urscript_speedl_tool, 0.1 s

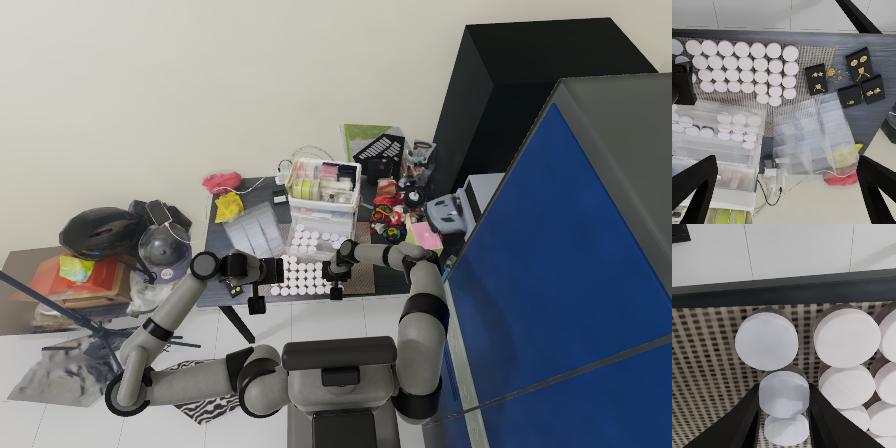R -17 1234 552, 1 100 7, -100 1 1, 28. L -225 938 432, -3 95 31, -100 0 -9, 89. Camera 1255, -1 84 54, 100 2 0

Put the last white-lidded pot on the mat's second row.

speedl(in_tool([0.000, 0.000, 0.000, 0.05, -0.04, -0.01]), a=5) # right
rq_move(185) # right
speedl(in_tool([0.000, 0.000, 0.000, 0.00, 0.00, 0.00]), a=5) # left
rq_move(2) # left
